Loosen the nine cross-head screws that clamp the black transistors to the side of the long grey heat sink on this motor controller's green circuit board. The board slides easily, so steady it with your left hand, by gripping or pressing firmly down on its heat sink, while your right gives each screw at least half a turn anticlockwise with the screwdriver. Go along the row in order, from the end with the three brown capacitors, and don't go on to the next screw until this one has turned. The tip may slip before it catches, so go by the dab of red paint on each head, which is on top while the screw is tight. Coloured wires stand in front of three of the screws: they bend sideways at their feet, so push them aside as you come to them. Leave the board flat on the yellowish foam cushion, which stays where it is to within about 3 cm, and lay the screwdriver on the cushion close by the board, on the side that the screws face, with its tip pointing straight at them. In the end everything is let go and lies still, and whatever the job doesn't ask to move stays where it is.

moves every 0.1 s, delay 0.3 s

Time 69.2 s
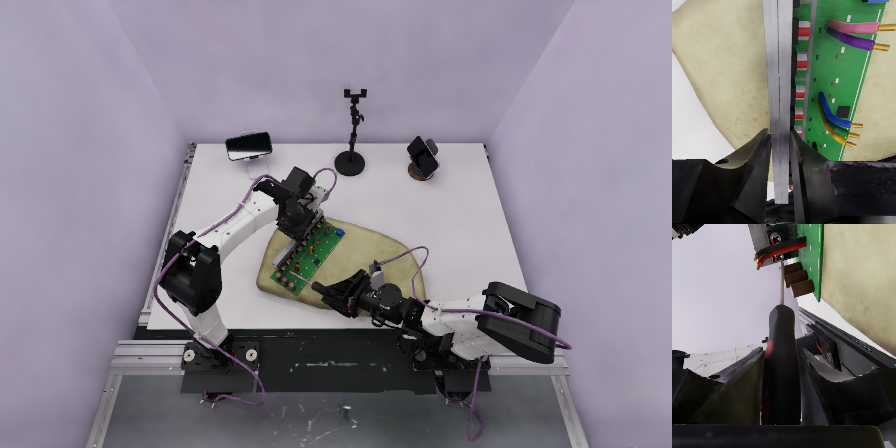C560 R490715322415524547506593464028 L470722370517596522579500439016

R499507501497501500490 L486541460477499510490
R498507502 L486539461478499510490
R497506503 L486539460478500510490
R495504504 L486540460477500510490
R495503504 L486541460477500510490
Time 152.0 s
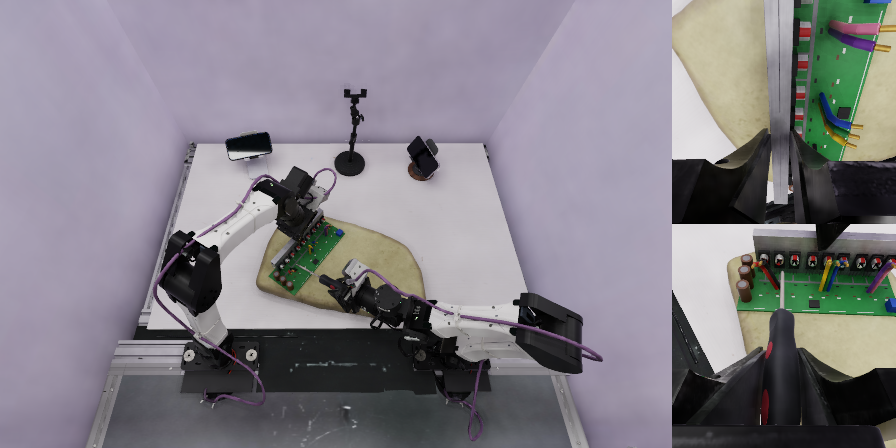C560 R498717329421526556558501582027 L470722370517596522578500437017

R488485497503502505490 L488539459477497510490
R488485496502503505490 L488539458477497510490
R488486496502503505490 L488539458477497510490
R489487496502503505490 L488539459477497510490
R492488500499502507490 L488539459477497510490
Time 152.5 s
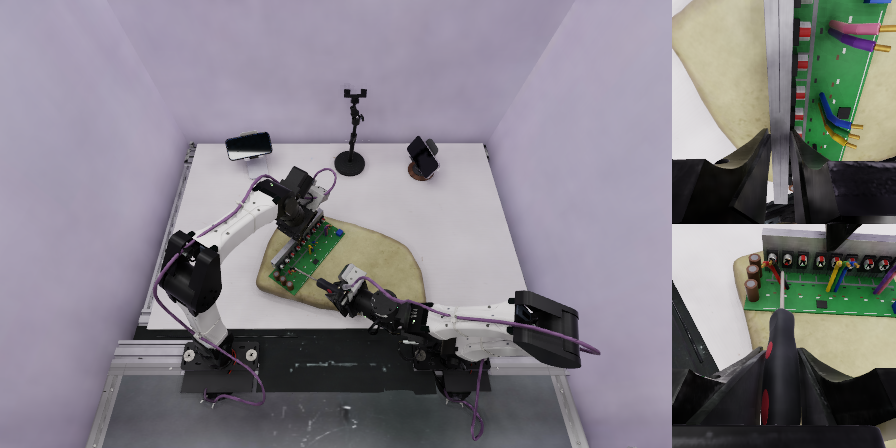C560 R496717326421525556557499582027 L470722370517596522578500437017

R495487503497502508490 L488539459477497510490
R497487506495502510490 L488539459477497510490
R499486507494502510490 L488539459477497510490
R501485509493502511490 L488539458477497510490
R502485508493502511490 L488540458477497510490
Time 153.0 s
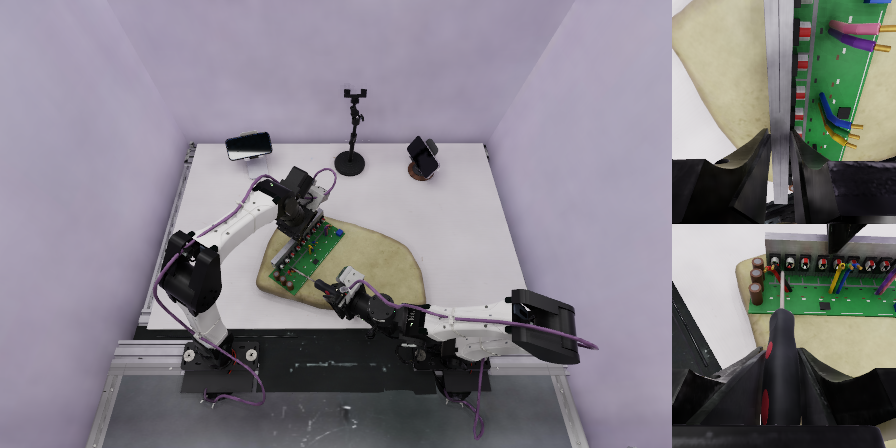C560 R495717325422525557559502580027 L470722370517596522578500437017

R500489504480505519490 L488539458477497510490
R498494500467508527490 L488539459477497510490
R498497498456510534490 L488539459477497510490
R498497497450512538490 L489539459477497510490
R498497496447512540490 L488539459477497510490
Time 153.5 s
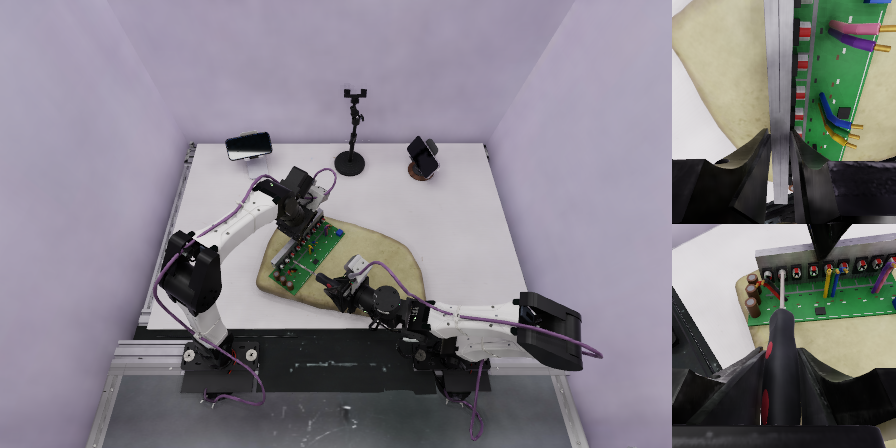C560 R496714328422522559563524574027 L470722370517596522578500437017

R497493496446513543490 L488539459477497510490
R497492496446513544490 L488540458477497510490
R497492497446514544490 L488539458477497510490
R497493498446514543490 L488539459477497510490
R497492500446514543490 L488539459477497510490
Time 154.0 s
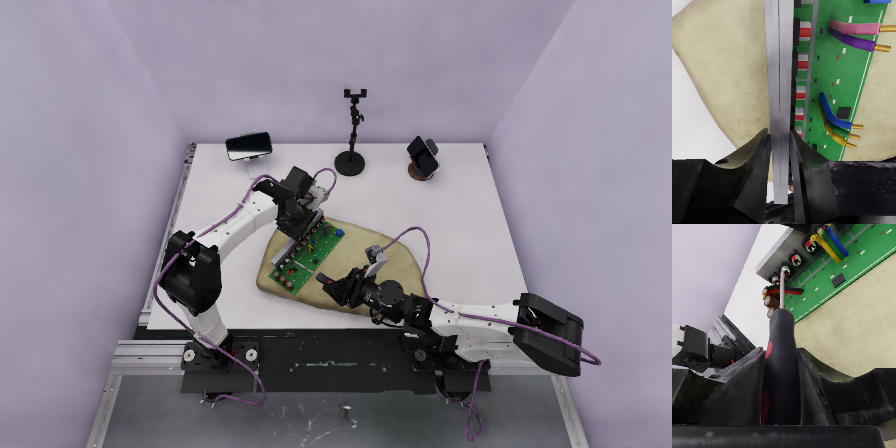C560 R495714327423524559549582530027 L470722370517596522578500437017

R497492502454513538490 L488539459477497510490
R497492504463511532490 L488539458477497510490
R496492505476507522490 L488539459477497510490
R496492505487504515490 L488539459477497510490
R496494505494502509490 L488539459477497510490
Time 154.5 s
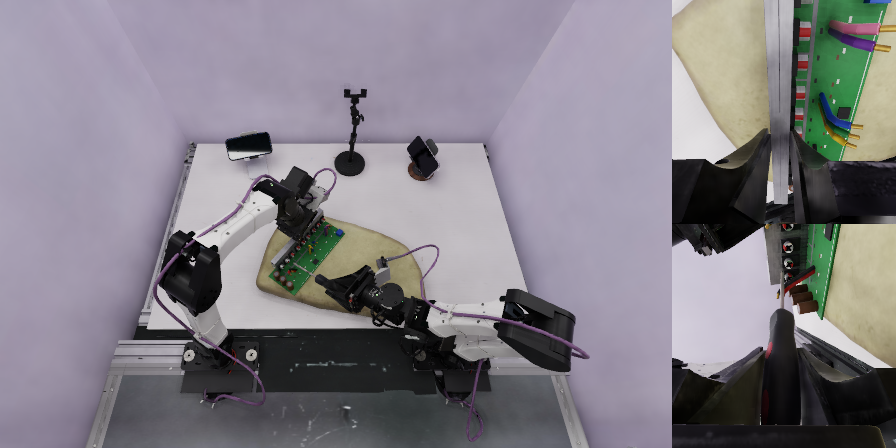C560 R493714326423526558509595470027 L470722370517596522578500437017

R495495504498501506490 L488540458477497510490
R494495505500501505490 L488539458477497510490
R493493506501501505490 L488539459477497510490
R492491507501500505490 L488539459477497510490
R492489507502500505490 L488539459477497510490
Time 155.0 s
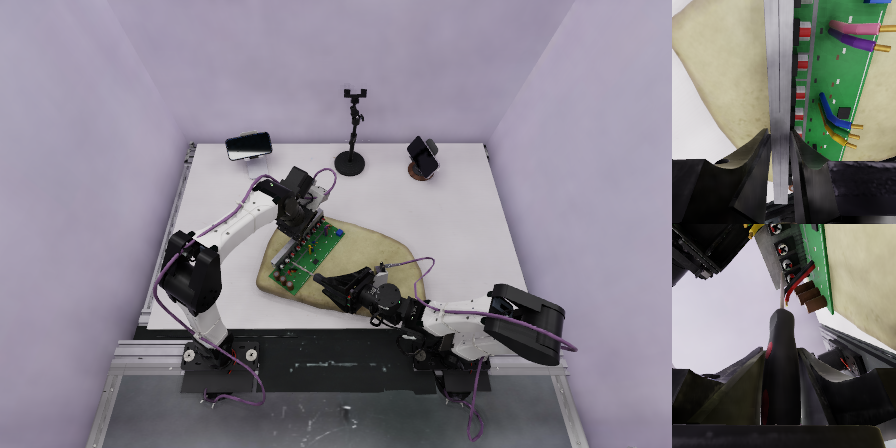C560 R492714327423526558500591458027 L470722370517596522578500437017

R490487508502500506490 L488539459477497510490
R489488508502500506490 L488539459477497510490
R488490508502500505490 L488539458477497510490
R488489509503500505490 L488540458477497510490
R488488509503500505490 L488540458477497510490
